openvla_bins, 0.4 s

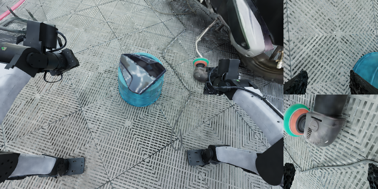R 348 -78 705, 10 -22 97, -2 98 22, 85. L -299 -131 566, -4 -17 99, 91 -42 -4, 51. Camera 744, 4 -39 -92

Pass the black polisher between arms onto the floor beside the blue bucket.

174 120 152 99 153 163 255 128 128 128 128 128 128 140
